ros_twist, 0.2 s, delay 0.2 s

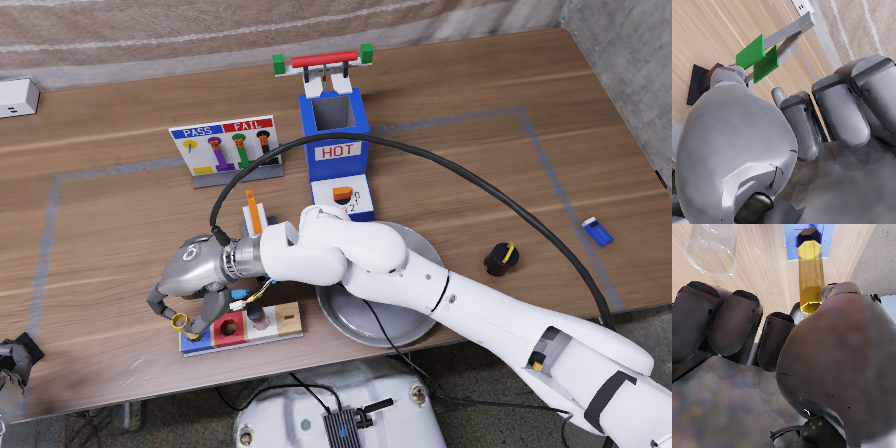R 381 208 106, -39 42 -82, -72 -69 -1, 22, tips -11 -153 233, -7 -179 232, 4 -143 136, 26 -145 127, 36 -153 115. L 377 496 105, 76 57 -31, 60 -80 -1, 39, tips -51 146 225, -49 193 226, -16 144 127, 5 147 123, 21 152 116. Camera 171 6 763, 45 -9 -89, -20 -98 0

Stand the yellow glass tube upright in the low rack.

right_twist: {linear: {x: -0.001, y: 0.010, z: -0.015}, angular: {x: 0.00, y: 0.00, z: 0.00}}
right_gripper: {position: 0.008}
right_thumb: {thumb_x: 0.000, thumb_y: 0.000, thumb_z: 0.000}
right_index: {index_x: 0.000, index_y: 0.000, index_z: 0.000}
right_middle: {middle_x: 0.000, middle_y: 0.000, middle_z: 0.000}
right_ring: {ring_x: 0.000, ring_y: 0.000, ring_z: 0.000}
right_little: {little_x: 0.000, little_y: 0.000, little_z: 0.000}
left_twist: {linear: {x: 0.000, y: 0.000, z: 0.000}, angular: {x: 0.00, y: 0.00, z: 0.00}}
left_gripper: {position: 0.042}
left_thumb: {thumb_x: 0.000, thumb_y: 0.000, thumb_z: 0.000}
left_index: {index_x: 0.000, index_y: 0.000, index_z: 0.000}
left_middle: {middle_x: 0.000, middle_y: 0.000, middle_z: 0.000}
left_ring: {ring_x: 0.000, ring_y: 0.000, ring_z: 0.000}
left_little: {little_x: 0.000, little_y: 0.000, little_z: 0.000}
